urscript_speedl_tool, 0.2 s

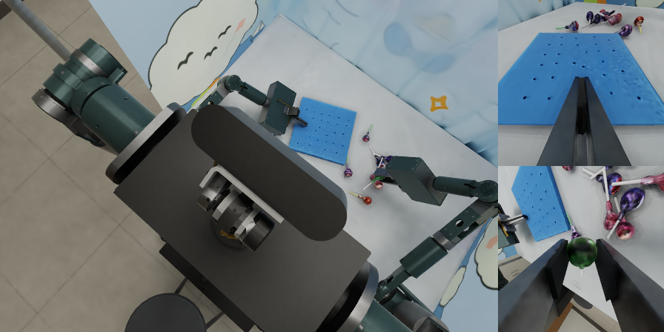R 400 895 192, -41 86 30, 69 51 -51, 26. L 183 974 390, 81 53 -25, -29 -1 -96, 0. Camera 1006, 0 97 24, 100 0 0

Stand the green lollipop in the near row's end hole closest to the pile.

speedl(in_tool([0.018, -0.125, 0.023, 0.42, 0.27, -1.65]), a=5) # right
rq_move(189) # right
speedl(in_tool([0.000, 0.000, 0.000, 0.00, 0.00, 0.00]), a=5) # left
rq_move(255) # left
